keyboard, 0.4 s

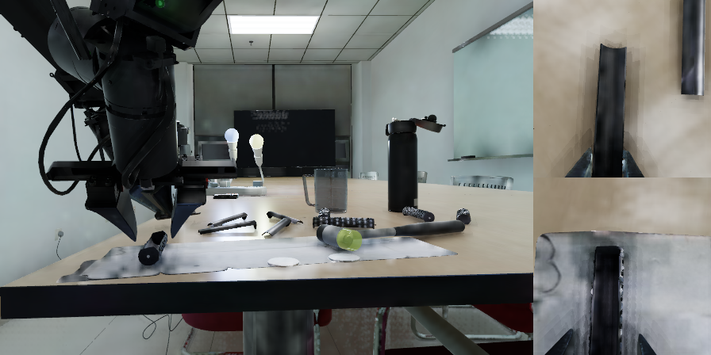R -123 61 376, -12 82 56, 98 1 20, 36. L -181 68 600, 33 83 45, 83 -2 -56, 17. Camera 97, 0 2 100, 100 1 0

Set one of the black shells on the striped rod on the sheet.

R> d33 r26 w15 k2 j14 L> d24 r26 s21 k3 q4 l13 x17
